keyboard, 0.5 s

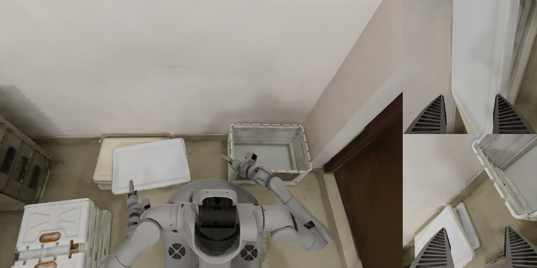R 137 1306 589, -40 73 55, 71 63 -33, 99. L -465 1482 493, -27 43 86, 13 90 -41, 87. Camera 1725, -1 86 51, 100 2 0

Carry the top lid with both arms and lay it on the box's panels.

R> a7 r1 w1 j1 L> a5 s6 i1
